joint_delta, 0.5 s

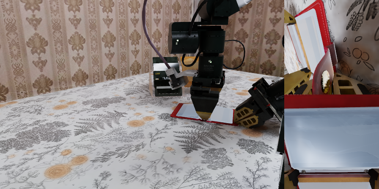R joints 50 133 106 -63 0 26, 284 34 18, -1 -1 -100, 41 -91 0, 85. L joints -75 112 56 -30 -47 5, 200 33 12, 72 16 -68, -67 -13 -73, 0. Camera -8 536 228, 69 -65 -30, -69 -73 0

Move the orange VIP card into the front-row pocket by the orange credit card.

R492527576452500492497 L502507506498515501500
